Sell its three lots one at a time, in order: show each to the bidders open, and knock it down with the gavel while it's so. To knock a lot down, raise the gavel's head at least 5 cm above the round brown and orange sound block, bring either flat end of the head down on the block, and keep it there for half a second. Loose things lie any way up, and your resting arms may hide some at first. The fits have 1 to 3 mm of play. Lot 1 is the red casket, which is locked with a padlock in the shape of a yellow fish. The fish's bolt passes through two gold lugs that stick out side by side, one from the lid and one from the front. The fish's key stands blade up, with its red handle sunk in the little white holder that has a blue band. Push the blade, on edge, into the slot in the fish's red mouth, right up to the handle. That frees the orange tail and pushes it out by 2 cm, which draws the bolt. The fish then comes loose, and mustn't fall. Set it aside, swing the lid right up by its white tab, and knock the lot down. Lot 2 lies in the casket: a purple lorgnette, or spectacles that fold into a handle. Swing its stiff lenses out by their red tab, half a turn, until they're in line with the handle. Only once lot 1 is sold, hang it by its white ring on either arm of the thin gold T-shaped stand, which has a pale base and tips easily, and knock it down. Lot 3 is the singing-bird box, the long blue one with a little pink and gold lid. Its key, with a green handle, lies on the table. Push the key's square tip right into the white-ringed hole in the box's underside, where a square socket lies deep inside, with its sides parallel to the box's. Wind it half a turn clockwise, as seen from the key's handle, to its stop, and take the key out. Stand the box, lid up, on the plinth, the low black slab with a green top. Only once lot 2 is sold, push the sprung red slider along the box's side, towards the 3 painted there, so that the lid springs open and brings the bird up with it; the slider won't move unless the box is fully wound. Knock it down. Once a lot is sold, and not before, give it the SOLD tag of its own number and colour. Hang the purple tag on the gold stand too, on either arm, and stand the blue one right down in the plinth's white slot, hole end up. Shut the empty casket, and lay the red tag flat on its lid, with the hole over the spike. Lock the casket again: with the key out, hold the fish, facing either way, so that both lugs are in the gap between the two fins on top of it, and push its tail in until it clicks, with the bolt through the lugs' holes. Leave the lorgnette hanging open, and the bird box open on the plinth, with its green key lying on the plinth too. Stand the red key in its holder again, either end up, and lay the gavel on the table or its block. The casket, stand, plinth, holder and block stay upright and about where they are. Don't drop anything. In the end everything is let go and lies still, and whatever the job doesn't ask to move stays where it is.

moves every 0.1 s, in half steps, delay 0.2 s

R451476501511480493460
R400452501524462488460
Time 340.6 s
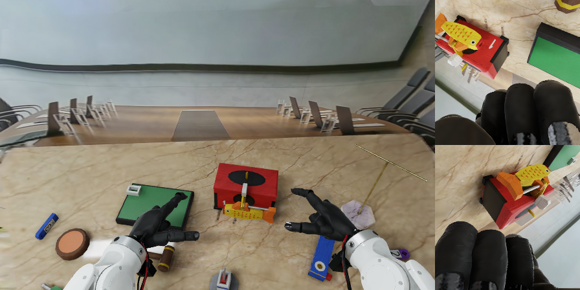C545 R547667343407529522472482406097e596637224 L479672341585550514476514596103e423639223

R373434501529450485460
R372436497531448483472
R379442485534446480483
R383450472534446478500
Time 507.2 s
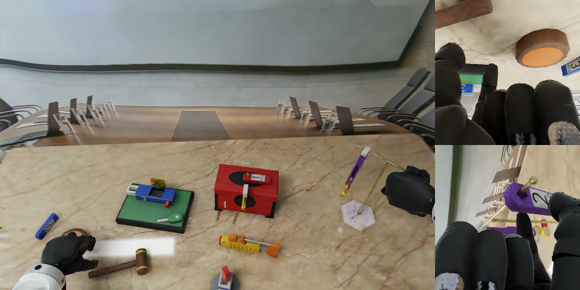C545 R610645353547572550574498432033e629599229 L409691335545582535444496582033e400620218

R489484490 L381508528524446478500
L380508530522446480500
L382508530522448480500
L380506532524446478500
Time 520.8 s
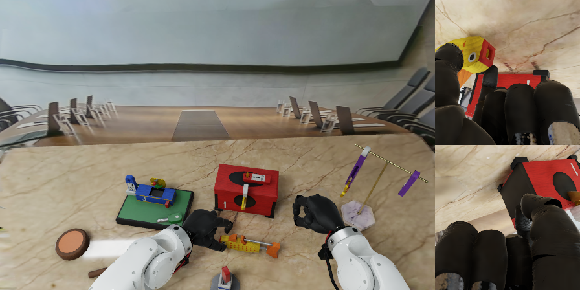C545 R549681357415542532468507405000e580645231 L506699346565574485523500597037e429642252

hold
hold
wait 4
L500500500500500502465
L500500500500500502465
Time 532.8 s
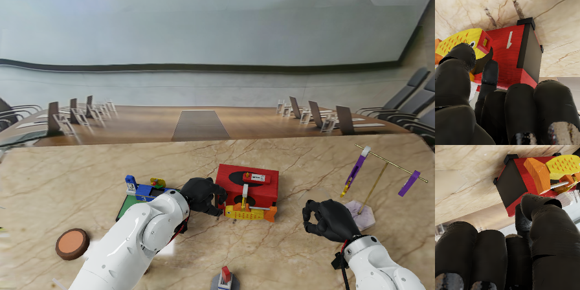C545 R553673348413539531470509405000e583642222 L501678361568573488517500599019e428639259

L483484496
L485486497
L487490497
L487490497
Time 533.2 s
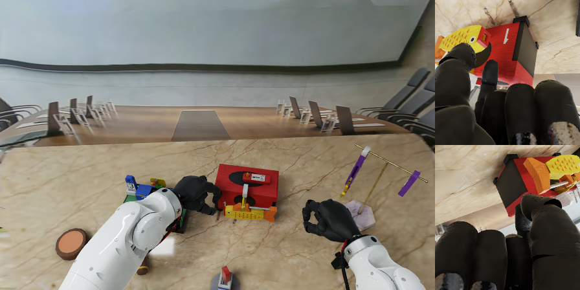C545 R553673348413539531470509405000e583642222 L498676360568573488517500599019e426639258

L487490497
L487490499
L492494500
L496496499
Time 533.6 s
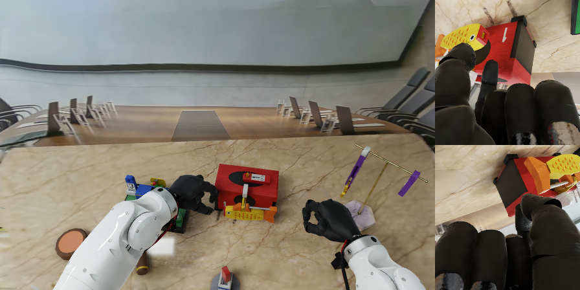C545 R553673348413539531470509405000e583642222 L496674360568573489517500599019e424638257

hold
hold
hold
hold
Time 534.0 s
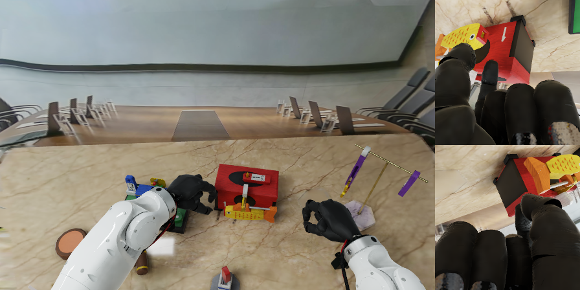C545 R553673348413539531470509405000e584642222 L496673360568573489517500599019e424638257

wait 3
R500498492500498500540 L494494501500500500525
R501496485500498500540 L490490502500500500525
R503496485500500500528 L488488503502498500512
R505496485500500500509 L490488502
R505496485500500500505 L490488502
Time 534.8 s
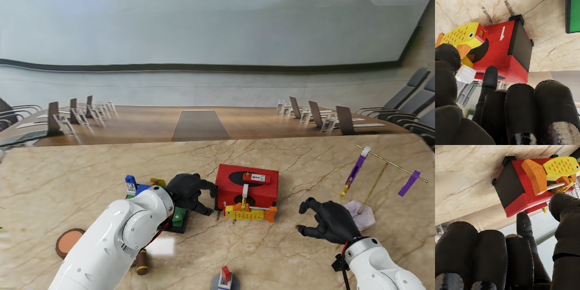C545 R552672346413539530471508405039e584641220 L494672360568573489517499599041e423638256

R503496487 L489490505
R502496489 L491492504
R503496495 L497494503
L500496500
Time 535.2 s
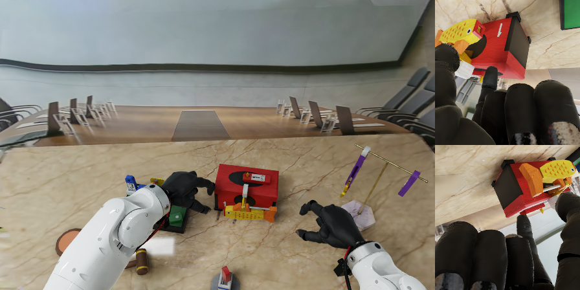C545 R553672344413539530471508405043e584641218 L492670360568573489516499599042e422637256

hold
hold
hold
hold
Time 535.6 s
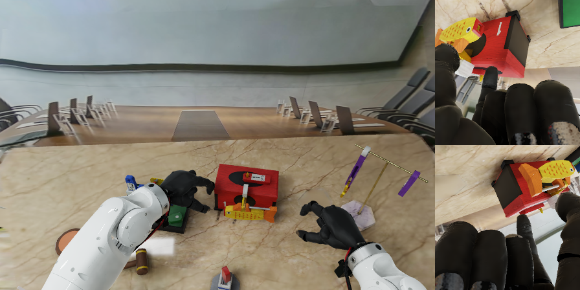C545 R553672343413539530471508405043e584640217 L492670360568573490516499599042e422637256

hold
hold
hold
hold
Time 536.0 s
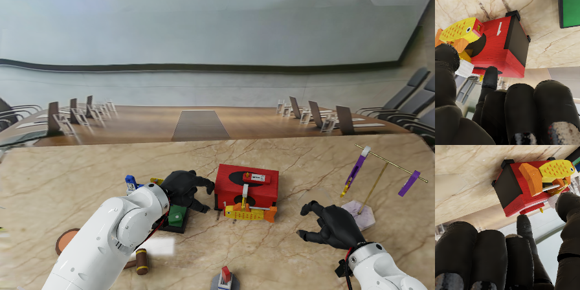C545 R553671343413539530471508405043e584640217 L492670360568573490516499599042e422637256

hold
hold
hold
hold
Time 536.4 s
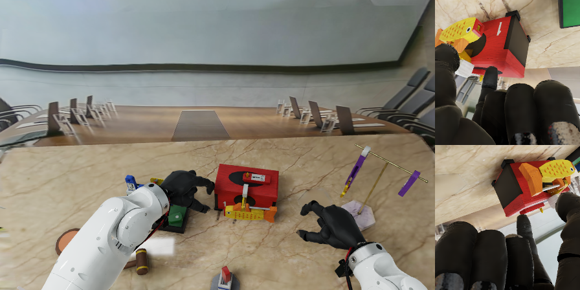C545 R553671343413539530471508405043e584640217 L492670360568573490516499599042e422637256

hold
hold
hold
hold
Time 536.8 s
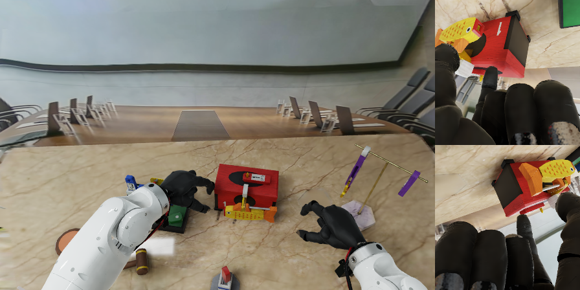C545 R553671343413539530471508405043e584640217 L492670360568573490516499599042e422637256

done
